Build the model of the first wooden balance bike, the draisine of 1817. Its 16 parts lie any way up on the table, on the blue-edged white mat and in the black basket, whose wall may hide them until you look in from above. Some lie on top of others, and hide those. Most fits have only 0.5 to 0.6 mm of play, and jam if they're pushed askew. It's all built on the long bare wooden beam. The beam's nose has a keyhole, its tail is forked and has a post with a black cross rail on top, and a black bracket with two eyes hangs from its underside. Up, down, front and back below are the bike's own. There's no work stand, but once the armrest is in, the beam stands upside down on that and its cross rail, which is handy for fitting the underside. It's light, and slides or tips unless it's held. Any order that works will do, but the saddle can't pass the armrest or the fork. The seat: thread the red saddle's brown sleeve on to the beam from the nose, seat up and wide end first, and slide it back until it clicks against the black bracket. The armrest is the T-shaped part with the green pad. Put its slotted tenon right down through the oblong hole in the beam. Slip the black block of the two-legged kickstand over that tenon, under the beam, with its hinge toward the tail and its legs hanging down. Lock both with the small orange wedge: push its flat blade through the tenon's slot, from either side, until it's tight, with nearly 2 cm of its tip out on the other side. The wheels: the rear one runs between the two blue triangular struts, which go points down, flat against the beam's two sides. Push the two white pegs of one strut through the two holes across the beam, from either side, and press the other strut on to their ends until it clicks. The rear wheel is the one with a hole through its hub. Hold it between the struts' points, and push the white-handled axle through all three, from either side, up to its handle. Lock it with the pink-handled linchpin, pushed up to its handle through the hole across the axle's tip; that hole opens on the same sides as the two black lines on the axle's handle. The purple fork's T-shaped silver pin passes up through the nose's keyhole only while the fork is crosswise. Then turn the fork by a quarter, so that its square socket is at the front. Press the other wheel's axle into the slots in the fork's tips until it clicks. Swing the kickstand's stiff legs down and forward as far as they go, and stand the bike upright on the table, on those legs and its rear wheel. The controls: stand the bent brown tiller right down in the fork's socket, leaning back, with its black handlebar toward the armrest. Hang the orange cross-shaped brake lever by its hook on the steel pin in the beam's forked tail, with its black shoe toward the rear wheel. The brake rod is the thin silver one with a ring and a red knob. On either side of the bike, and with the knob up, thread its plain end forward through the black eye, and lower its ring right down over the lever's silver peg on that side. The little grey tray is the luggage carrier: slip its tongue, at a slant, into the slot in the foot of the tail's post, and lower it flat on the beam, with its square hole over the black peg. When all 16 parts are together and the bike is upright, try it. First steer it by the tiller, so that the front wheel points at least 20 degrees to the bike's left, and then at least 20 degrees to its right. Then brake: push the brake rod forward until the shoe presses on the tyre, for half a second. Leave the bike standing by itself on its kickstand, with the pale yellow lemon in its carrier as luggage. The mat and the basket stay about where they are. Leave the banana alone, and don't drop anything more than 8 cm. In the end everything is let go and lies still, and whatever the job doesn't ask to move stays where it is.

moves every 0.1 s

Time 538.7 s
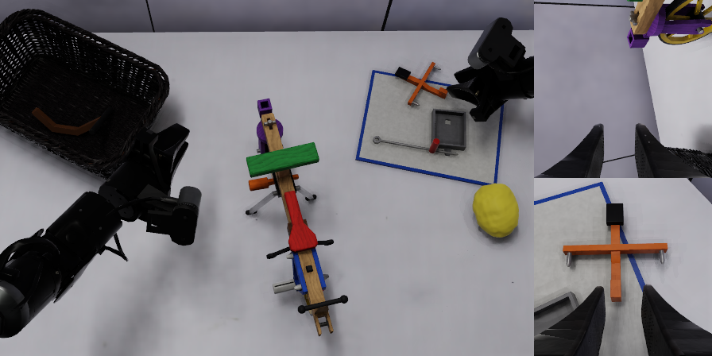C566 R572724393442573537554501584024 L470689351547530583484595475020

R487511502
R489511502
R491511501
R492511501
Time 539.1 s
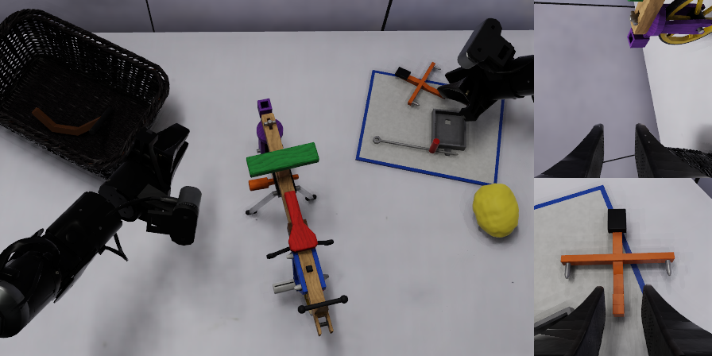C566 R570726394442573536554501584024 L470689351547530583484595475020

R492510501
R491510502
R493509501
R494507500499499498477
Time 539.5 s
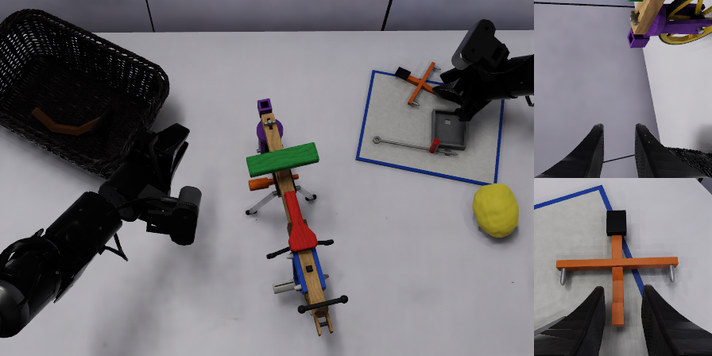C566 R568728395442573536554501584017 L470689351547530583484595475020

R496505499499499498477
R496504499500499498491
R496504498500498499494
R496504498500498499494
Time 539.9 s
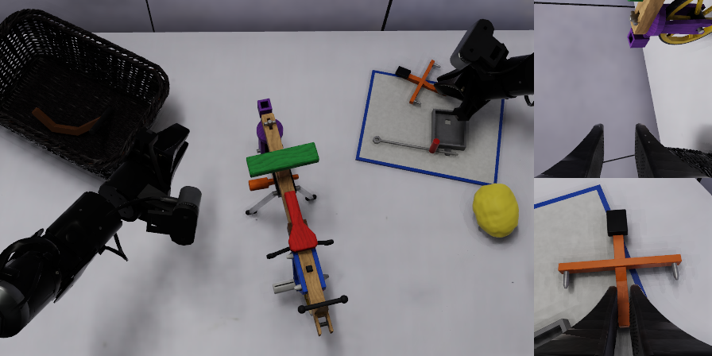C566 R568728395442573536554501584007 L470689351547530583484595475020

R497504498499499499494
R497504498
R498504498
R498504498
R498503498
R499503498
R499503498
R499503498
R499503498
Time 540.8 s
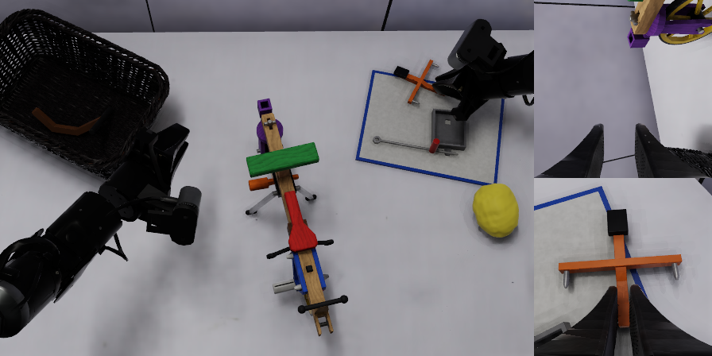C566 R568728395443573536554500584007 L470689351547530583484595475020

R499503498
R499503498
R499502498
R500502499
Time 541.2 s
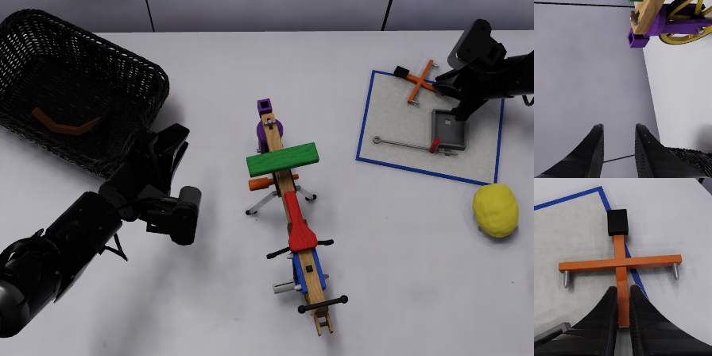C566 R568728395443574537554500584007 L470689351547530583484595475020

R500502499
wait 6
R501498499
R501494498
R501489496
R502484494
R502479493
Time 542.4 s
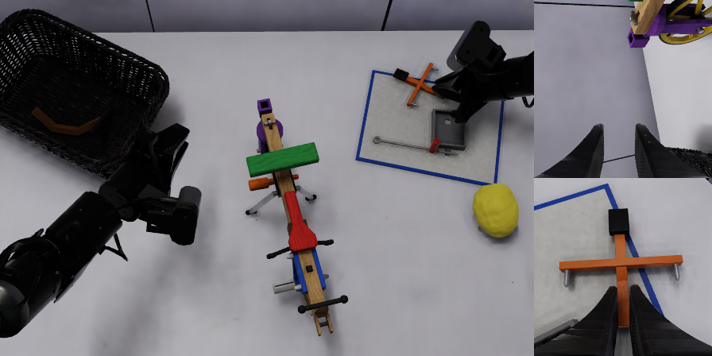C566 R567728393443575535554502584007 L470689351547530583484595475020

R503474494
R503474498
R503475502504501501495
R503476505505501501495
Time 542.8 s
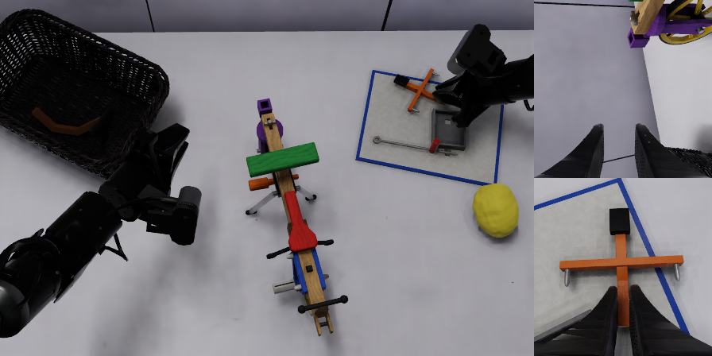C566 R567727390443576532553504584007 L470689351547530583484595475020

R503477506505501501495
R504477507505501501495
R504477507505501501495
R503479506505501501495
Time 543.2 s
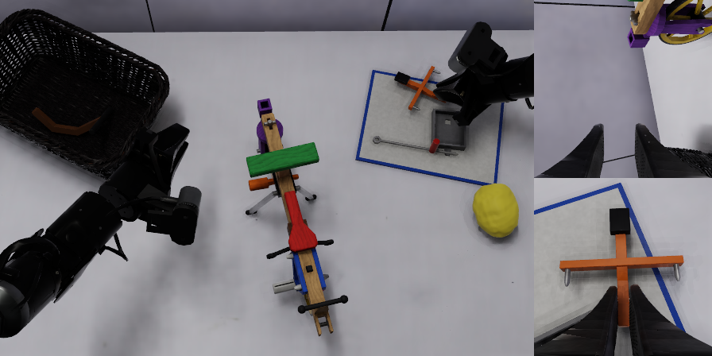C566 R567724391443575534553502585007 L470689351547530583484595475020

R501484505504501501495
R501491504
R502497502
R503501502
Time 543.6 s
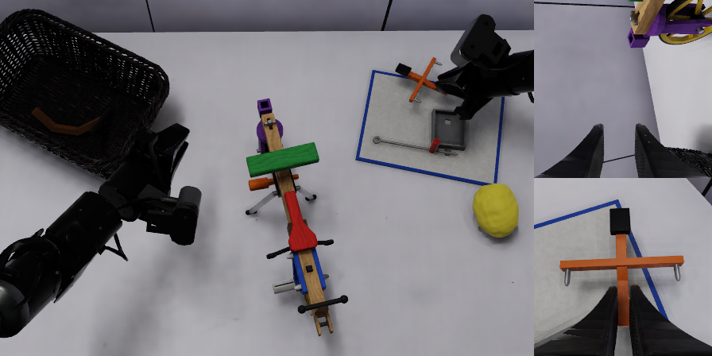C566 R567721392443574535553501585007 L470689351547530583484595475020

R503501501
R502501501
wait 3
R491496499
R481490499498501500495
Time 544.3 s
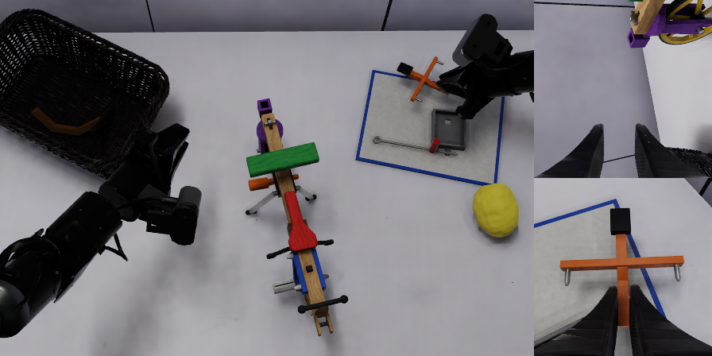C566 R567721392443574536554501584007 L470689351547530583484595475020

R466481497497502500495
R455474495495503500495
R445467492495504500495
R442465489495505500495
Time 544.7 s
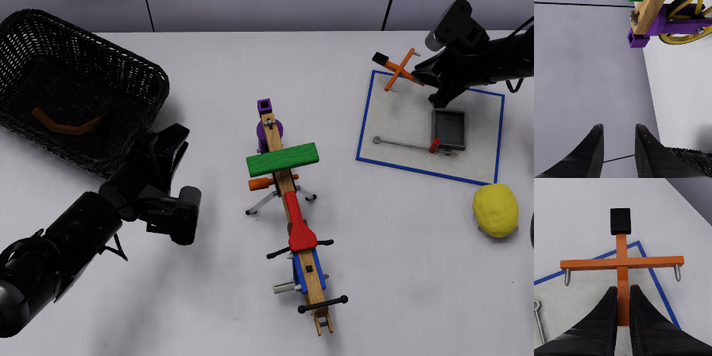C566 R554712391443575534557505582007 L470689351547530583484595475020

R446471487495505499495
R452478487495506499495
R458484487494507499495
R473492491496505499495
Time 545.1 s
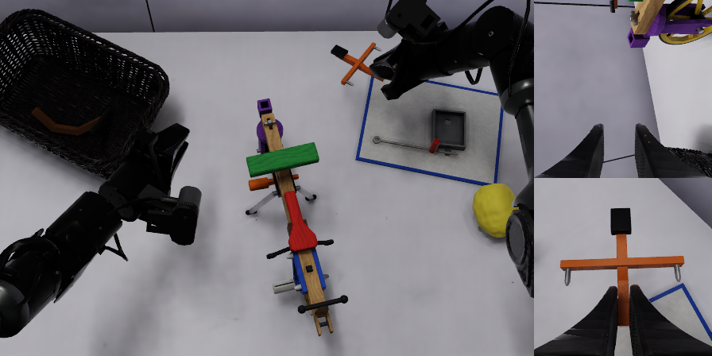C566 R537704387444576533561510579007 L470689351547530583484595475020

R474492491496506499495
R471491489497506500495
R464489487496508500495
R471491489498505500495
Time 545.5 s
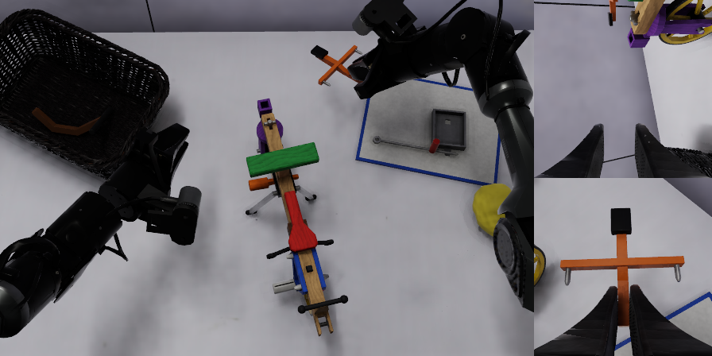C566 R528701384446577533566514574007 L470689351547530583484595475020

R470490488498505500495
R469489486498506500495
R466487484497508500495
R473490488498506500495
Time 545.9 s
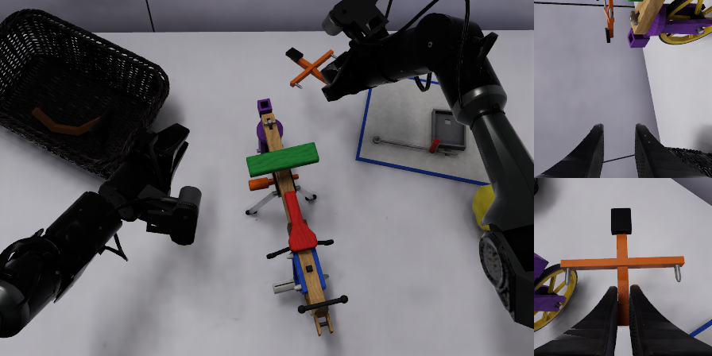C566 R518697380447578534570517569007 L470689351547530583484595475020

R472490485498505500495
R470489483498505501495
R467486480498507501495
R475489486500505501495
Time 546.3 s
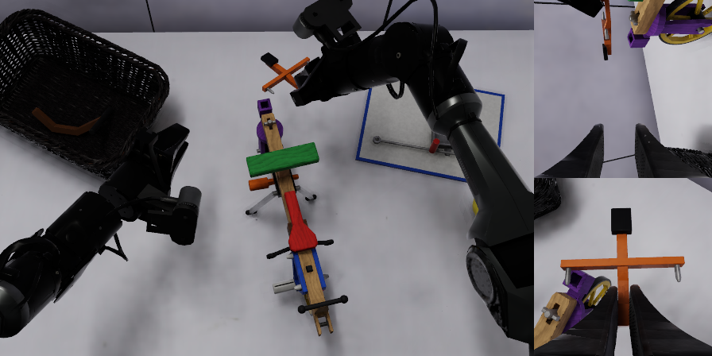C566 R507693374448578534574521564007 L470689351547530583484595475020

R473491483500506501495
R471494481499507501495
R468494478498509502495
R475495483499506502495
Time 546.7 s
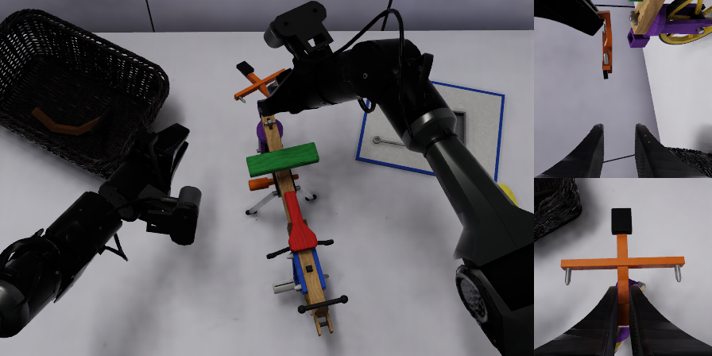C566 R498692368448578536578525558007 L470689351547530583484595475020

R477496483500506502495
R480497485500506502495
R482498486500506502495
R483498486501505501495
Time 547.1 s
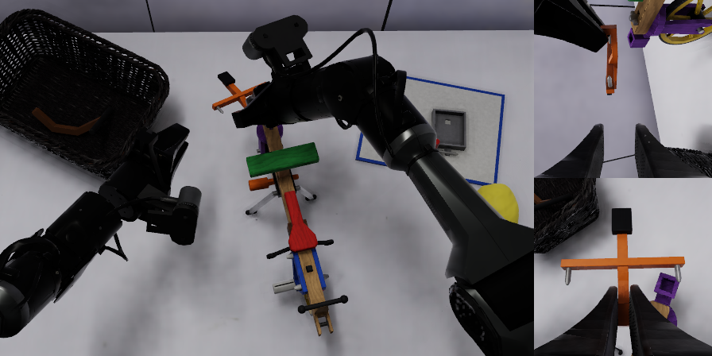C566 R493691364449577537580528553007 L470689351547530583484595475020

R486498489501503501495
R489497491501503501495
R491497493
R492498494502502500495
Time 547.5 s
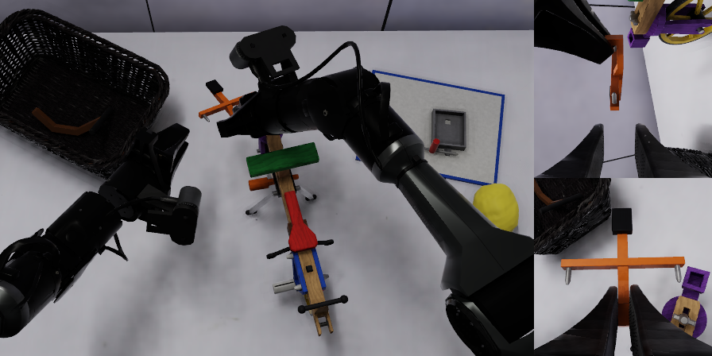C566 R490691361448577538581529551007 L470689351547530583484595475020

R492498494502502500495
R492498493502502501495
R492498493
R493497495
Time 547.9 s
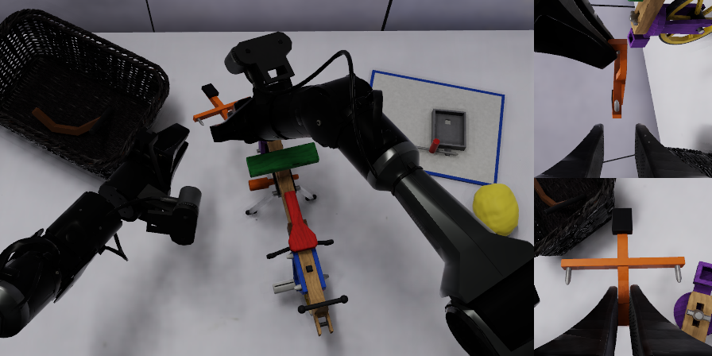C566 R488691359448576539582531549007 L470689351547530583484595475020

R495497497
R497498498
R498498499
R498498500
R498498500
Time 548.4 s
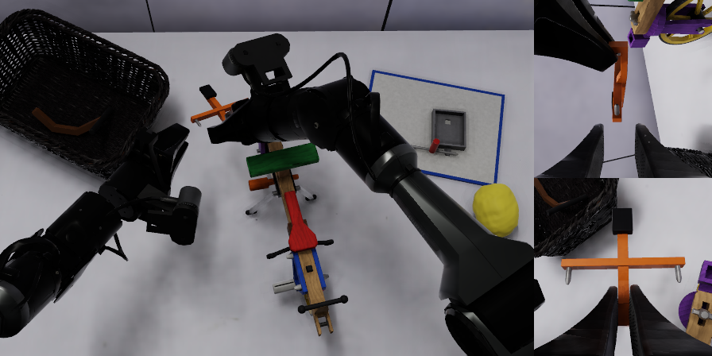C566 R487691358448576539582531549007 L470689351547530583484595475020

R498498500
R498498499
hold
hold
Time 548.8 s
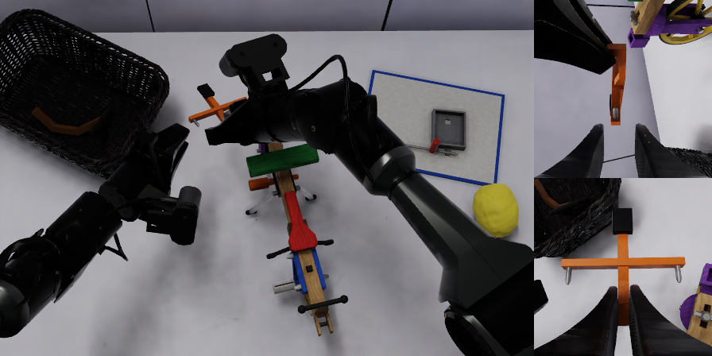C566 R487690358449576540582529550007 L470689351547530583484595475020

hold
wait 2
L502501508501500500500
L504502515502501501500
L504502515
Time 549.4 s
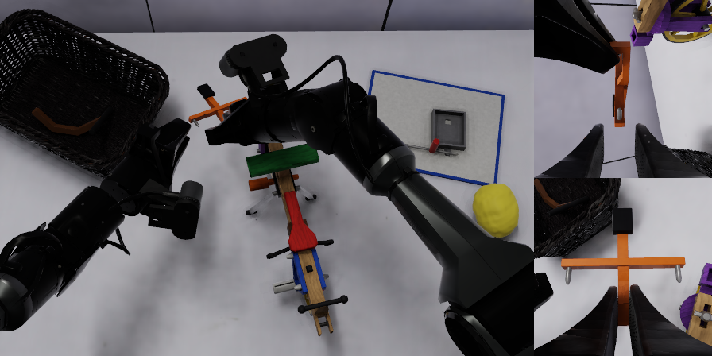C566 R487690358449576540582529550007 L471689353547529583483596476020

L506503514
L507504512
L508504512
L506504509
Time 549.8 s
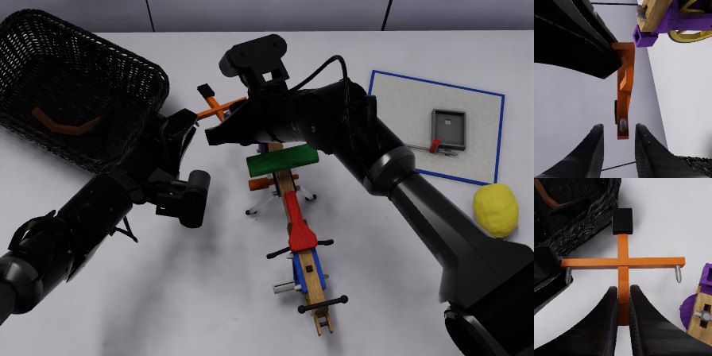C566 R487690358449576540582529550007 L473690357548529583483596476020

L505504508
L504505508
L504504506
L504504507
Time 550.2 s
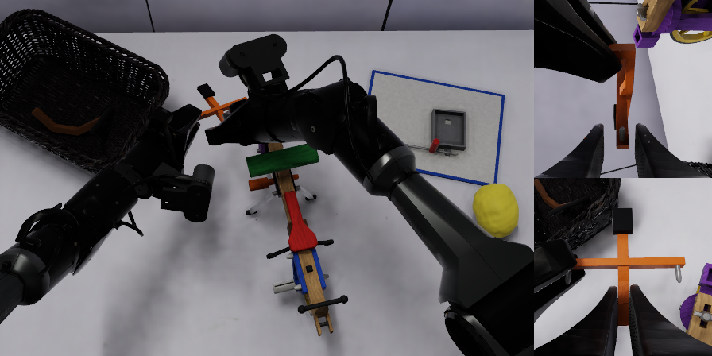C566 R487690358449576540582529550007 L474691359548529583483596476020

L505504507
L504503506
L503502504
L502502502
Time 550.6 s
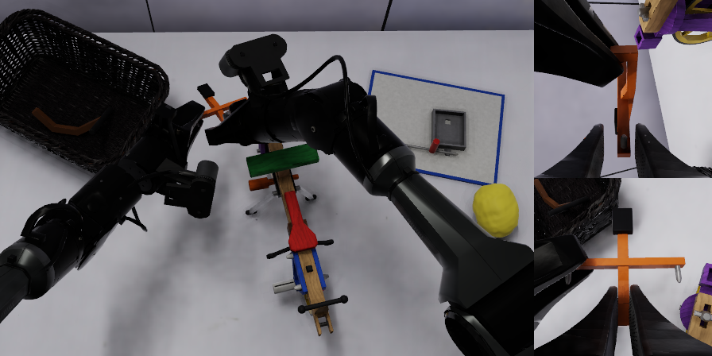C566 R487690358449576540582529550007 L475691360548529583483596476020

L502502502500501499480
L501503501500501499480
L501501501500501499492
L501501501501501500493
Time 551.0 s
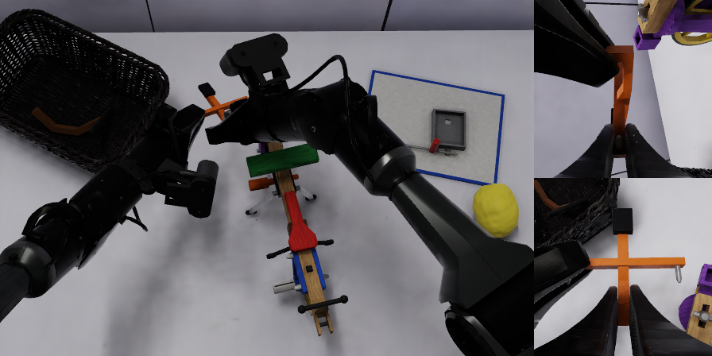C566 R487690358449576541582529549007 L475692361548529583483596476007

L501501500501501500493
hold
hold
hold
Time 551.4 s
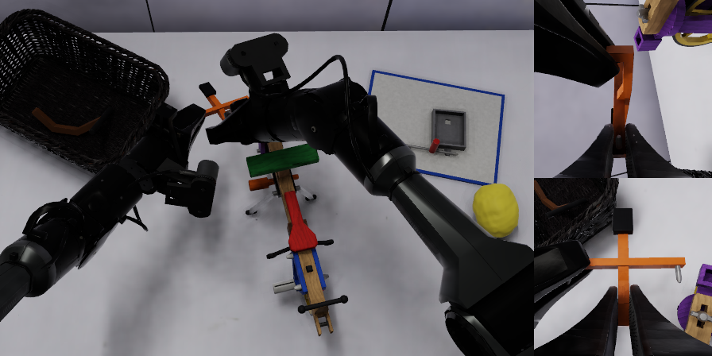C566 R487690359449576541582529549007 L475692361548528583484596477007

hold
R499501499499500500515
R499501499499500500515
R500501499499500500511
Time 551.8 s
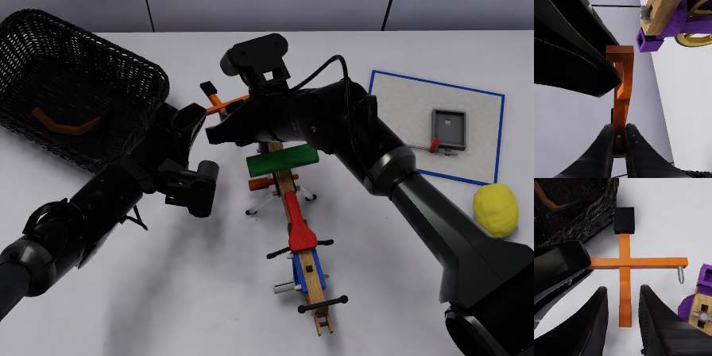C566 R487690358449576541582529549020 L476691361549527583483596478007

hold
L499502500
L499502500
L499502500
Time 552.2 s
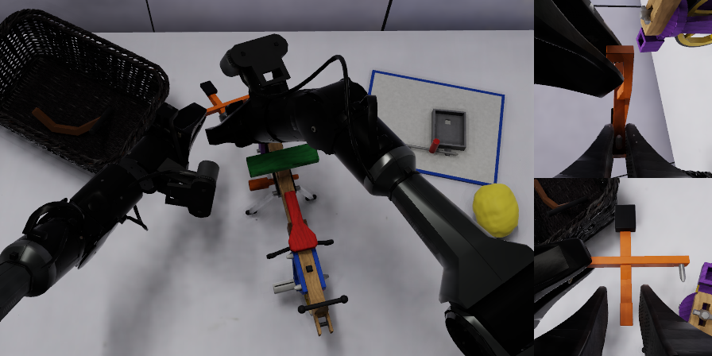C566 R487690358449576540582529549020 L476691361549527583483596478007

hold
L499502500
hold
hold
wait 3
